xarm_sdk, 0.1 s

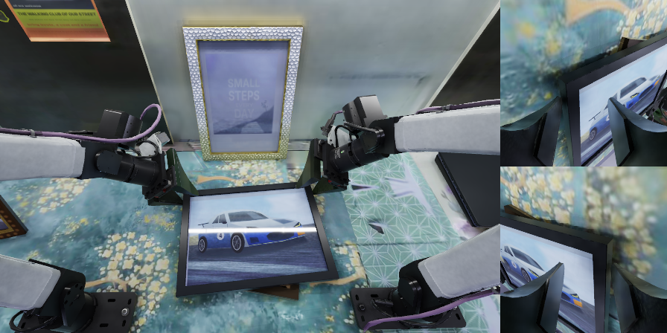R 263 -160 49, 25 54 -80, 2 -83 -55, 51. L 239 141 48, 28 -61 -74, 6 -76 65, 51. Camera -79 -3 548, 63 -2 -78, -2 -100 1
right.set_servo_cartesian([262.6, -159.6, 49.0, -145.5, -12.7, -7.4])
right.set_gripper_position(502)
left.set_servo_cartesian([239.0, 140.5, 48.2, 139.0, -10.4, 13.2])
left.set_gripper_position(499)

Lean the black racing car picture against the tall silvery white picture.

right.set_servo_cartesian([254.0, -137.5, 94.2, -135.6, -18.2, -5.2])
right.set_gripper_position(489)
left.set_servo_cartesian([239.8, 122.5, 96.2, 130.0, -17.6, 11.6])
left.set_gripper_position(491)
